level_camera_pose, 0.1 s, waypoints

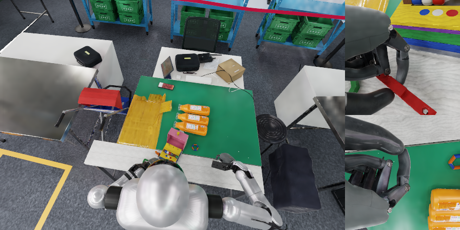R 338 1169 373, -46 88 11, -24 -25 94, 0, tips 27 114 92, 9 123 135, -4 97 79, -24 102 82, -45 98 76. L -65 1319 363, 31 94 -13, -69 13 -71, 11, tips 7 -111 107, -3 -123 138, -11 -95 78, -31 -98 78, -52 -94 71. Camera 1341, 2 84 54, 100 -3 0
R585792343454588511476475594000t500500500i500500500m500500500r500500500l500500500 L484830341531594487431513429011t500500500i500500500m500500500r500500500l500500500

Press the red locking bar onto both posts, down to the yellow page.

R585792343454588511475475594000 L485825345531594488431514429000t500500501
